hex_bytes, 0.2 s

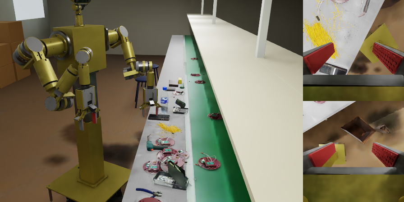R -312 583 1226, 0 100 -1, -50 -1 -87, 83. L -8 736 1717, 0 100 0, -96 0 -28, 83. Base. Camera 855, 0 34 94, 100 0 0

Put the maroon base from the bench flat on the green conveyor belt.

80080080080080080000080080080080080080000087C8117C8
